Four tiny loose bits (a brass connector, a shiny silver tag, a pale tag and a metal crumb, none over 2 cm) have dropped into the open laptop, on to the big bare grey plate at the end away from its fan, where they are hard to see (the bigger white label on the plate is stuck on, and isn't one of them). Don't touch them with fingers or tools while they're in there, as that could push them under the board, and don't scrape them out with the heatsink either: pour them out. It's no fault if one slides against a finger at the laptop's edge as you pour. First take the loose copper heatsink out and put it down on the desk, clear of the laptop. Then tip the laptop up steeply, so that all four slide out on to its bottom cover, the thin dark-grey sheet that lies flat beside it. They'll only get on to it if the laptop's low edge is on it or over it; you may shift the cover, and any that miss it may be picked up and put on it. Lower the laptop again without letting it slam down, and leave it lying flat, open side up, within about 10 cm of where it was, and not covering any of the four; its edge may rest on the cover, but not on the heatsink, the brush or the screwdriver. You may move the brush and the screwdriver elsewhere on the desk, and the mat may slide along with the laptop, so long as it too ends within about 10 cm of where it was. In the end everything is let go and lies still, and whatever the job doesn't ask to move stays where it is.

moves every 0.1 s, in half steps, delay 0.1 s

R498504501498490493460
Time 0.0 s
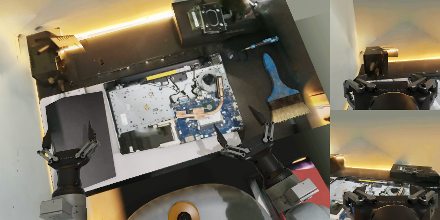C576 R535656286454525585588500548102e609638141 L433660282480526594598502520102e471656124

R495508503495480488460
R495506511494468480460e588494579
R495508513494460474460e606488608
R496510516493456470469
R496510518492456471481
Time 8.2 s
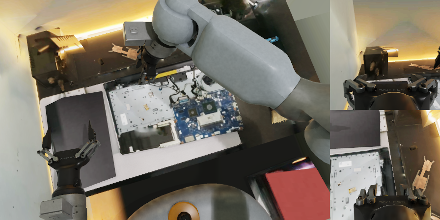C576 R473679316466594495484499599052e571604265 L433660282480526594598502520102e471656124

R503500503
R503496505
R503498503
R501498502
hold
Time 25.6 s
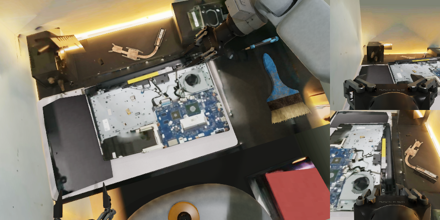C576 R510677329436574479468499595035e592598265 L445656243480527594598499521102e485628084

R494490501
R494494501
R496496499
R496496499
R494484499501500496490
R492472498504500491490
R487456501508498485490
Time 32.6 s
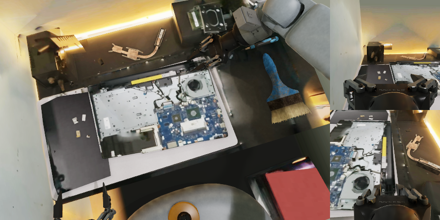C576 R513682327433573483473498596035e597591266 L445656243480527594598499521102e485628084

R490512489
R490512489
R490512489
R494508492498500501514
R495504495498500501510
R495494495498500501508
R496486491
R510454484
R522430476
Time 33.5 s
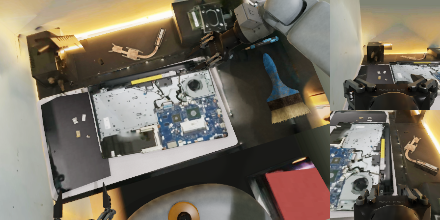C576 R514678327433572483473498596043e601588265 L445656243480527594598499521102e485628084

R540422470498498501528
R550432463498496500528
R547454466498498500519
R534466471498498501505
R514488475
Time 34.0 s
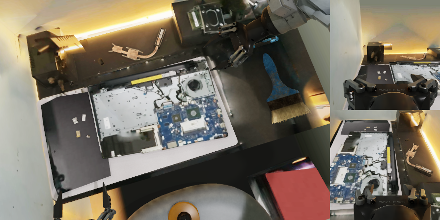C576 R525662324433572483474498597069e614579261 L445656243480527594598499521102e485628084

R502502484
R495508485
R495510486
R495510486
R497510487
R497510487
R497510487
R497510487
R496508491
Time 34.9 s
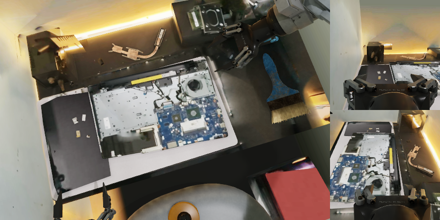C576 R526661322433572483473498596070e616578260 L445656243480527594598499521102e485628084

R498504493
R497502497
R499500498
hold
hold
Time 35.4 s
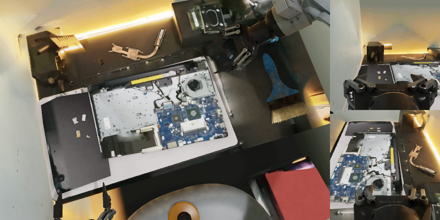C576 R526662321433572482473499596070e616579260 L445656243480527594598499521102e485628084

hold
hold
hold
hold
hold
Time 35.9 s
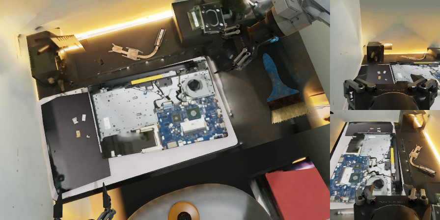C576 R526661321433572482473499596070e616579260 L445656243480527594598499521102e485628084

hold
hold
hold
hold
hold
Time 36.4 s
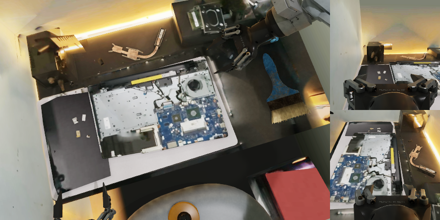C576 R526661321433572482473499596070e616579260 L445656243480527594598499521102e485628084

done
